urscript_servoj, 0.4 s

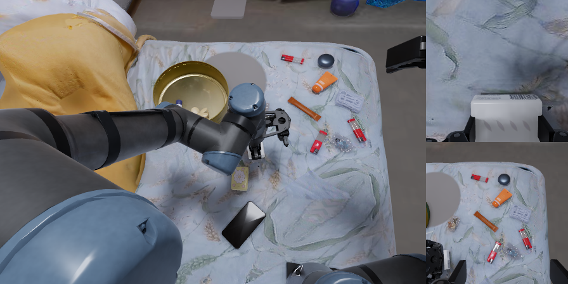R joints -72 -53 -110 -79 82 15, 371 -308 448, 50 1 -87, 2 -100 0, 88. L joints -112 -104 -127 -30 86 56, 395 -76 52, 12 -13 -98, -98 -20 -9, 65. Camera 52 -32 777, 43 12 -90, 12 -99 -7
servoj([-1.2490, -0.9252, -1.9166, -1.3732, 1.4265, 0.2596]) # right
rq_move(0) # right
servoj([-1.9600, -1.8135, -2.2231, -0.5167, 1.4960, 0.9790]) # left
rq_move(65) # left

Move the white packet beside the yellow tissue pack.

servoj([-1.9592, -1.8282, -2.2277, -0.4979, 1.4959, 1.3774]) # left
rq_move(179) # left
